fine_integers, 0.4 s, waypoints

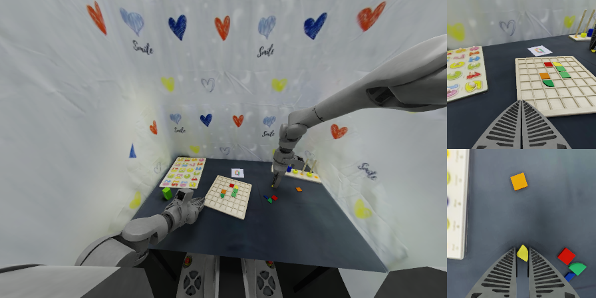R 386 -268 15, 0 0 -100, -97 24 0, 21. L 275 132 26, 74 -34 -58, -42 -91 -1, 0. Base. Camera -116 25 582, 84 1 -54, 0 -100 0
38619,-26780,1502,-19378,24712,-57,2109,27466,13200,2594,25661,-5774,13303,0,0,0,0

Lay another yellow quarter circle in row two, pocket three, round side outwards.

38422,-26196,3824,-19472,24765,-50,1754,27544,13172,2591,25625,-5704,13249,0,-31,-37,1
